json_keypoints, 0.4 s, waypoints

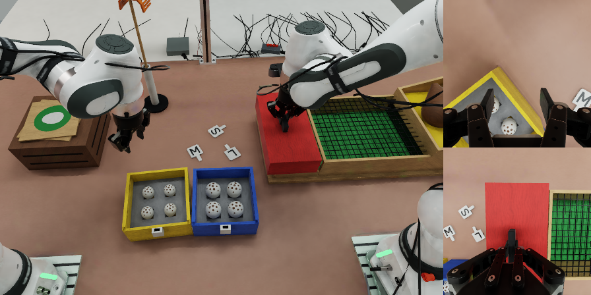R 440 -243 155, 7 -1 -100, -2 -100 1, 17. L 335 234 208, 8 14 -99, 82 -57 -2, 57. Camera -195 7 869, 60 -4 -80, -7 -100 0
{"right": {"points": [432.3, -241.9, 274.7, 440.7, -224.5, 154.8, 440.0, -261.9, 155.1]}, "left": {"points": [326.1, 216.6, 326.3, 367.0, 212.1, 207.2, 303.4, 255.9, 208.7]}}

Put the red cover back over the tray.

{"right": {"points": [437.6, -239.7, 273.8, 446.2, -230.4, 154.0, 445.8, -250.4, 154.1]}, "left": {"points": [391.6, 347.5, 356.6, 437.0, 350.0, 239.1, 370.1, 388.6, 239.4]}}
